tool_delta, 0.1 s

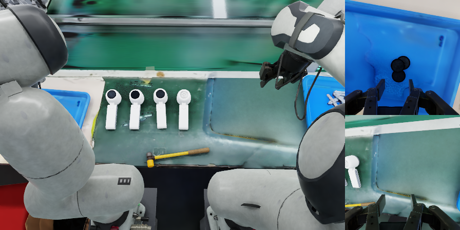R 319 676 470, -17 98 1, 98 17 -2, 53. L -527 836 441, 0 100 2, 100 0 7, 50. Camera 907, -1 88 47, 100 2 0

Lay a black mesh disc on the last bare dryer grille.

R500500500500500500501 L496501525501499501499
